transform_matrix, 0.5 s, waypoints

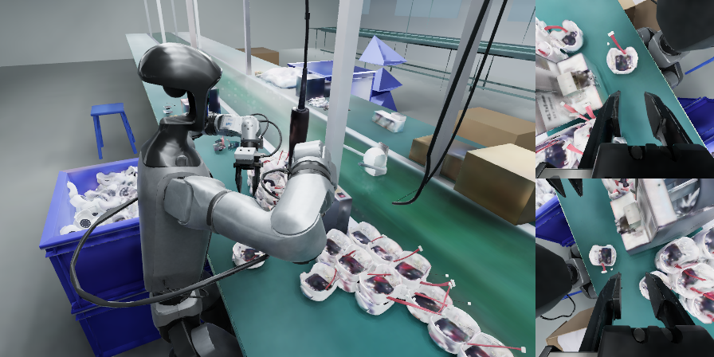R 218 -92 168, 5 49 -87, 92 -37 -16, 32. L 169 97 143, -27 -53 -80, -89 46 -1, 31. Camera -50 -572 583, 34 80 -50, 92 -39 0
right matrix: 0.399 0.916 0.046 0.218 0.791 -0.369 0.488 -0.092 0.464 -0.159 -0.872 0.168; gripper: 0.032
left matrix: -0.375 -0.887 -0.270 0.169 -0.711 0.462 -0.531 0.097 0.596 -0.007 -0.803 0.143; gripper: 0.031

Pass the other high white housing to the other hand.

right matrix: 0.400 0.916 0.044 0.217 0.790 -0.369 0.490 -0.092 0.465 -0.161 -0.871 0.167
left matrix: 0.138 -0.984 -0.114 0.246 -0.927 -0.088 -0.364 0.149 0.349 0.156 -0.924 0.151
